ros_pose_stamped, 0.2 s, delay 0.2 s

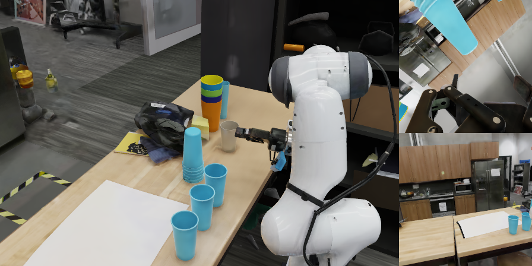R 322 -425 207, 97 21 12, -24 74 63, 89. Camera 5 686 923, 32 -79 -53, -93 -37 0
pose: {position: {x: 0.3224, y: -0.4245, z: 0.2066}, orientation: {x: 0.154, y: 0.644, z: 0.328, w: 0.674}}
gripper: {position: 0.0886}

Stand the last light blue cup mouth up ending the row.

pose: {position: {x: 0.3478, y: -0.4307, z: 0.1941}, orientation: {x: -0.001, y: 0.646, z: 0.222, w: 0.730}}
